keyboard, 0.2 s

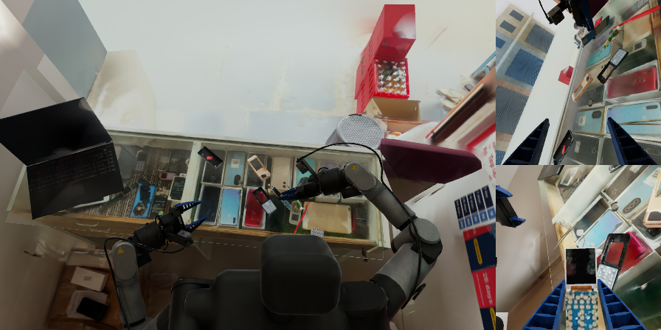R 109 1071 386, -87 49 -8, 32 68 66, 35. L -185 1025 317, 81 23 54, 16 80 -58, 64. Camera 1172, -2 90 43, 100 2 0

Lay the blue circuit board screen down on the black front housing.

R> a28 r10 s6 k9 e4 j6 x11 L> d24 f2 s2 i10 e6 j2 x1
